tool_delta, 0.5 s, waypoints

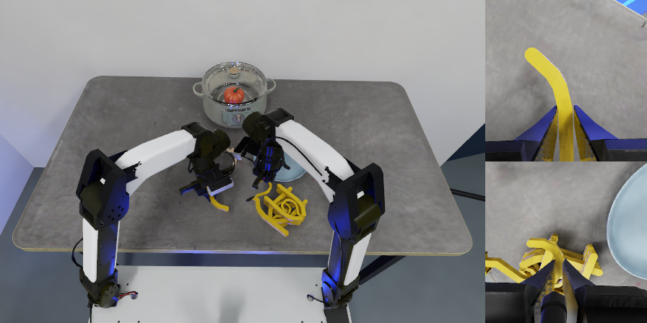R 83 724 441, 1 100 -1, 51 1 86, 6. L -82 780 412, 9 97 -21, -87 -2 -48, 12. Camera 852, 1 82 57, 100 -2 0

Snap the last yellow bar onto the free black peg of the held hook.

R555471518499501501494 L538559477525510413488
